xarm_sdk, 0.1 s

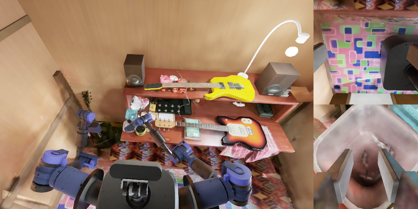R 543 209 63, 36 42 -83, 76 -65 0, 28. L 408 476 103, -3 0 -100, 0 -100 0, 90. Camera -129 -65 1220, 63 3 -77, 6 -100 2
right.set_servo_cartesian([542.9, 208.6, 63.3, -179.9, -33.6, 49.3])
right.set_gripper_position(262)
left.set_servo_cartesian([407.6, 475.8, 102.7, 180.0, 1.7, 0.3])
left.set_gripper_position(849)

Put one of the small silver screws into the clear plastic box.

right.set_servo_cartesian([533.9, 198.8, 106.5, -179.7, -33.0, 48.8])
right.set_gripper_position(257)
left.set_servo_cartesian([407.7, 473.0, 101.8, 179.9, 1.8, 0.2])
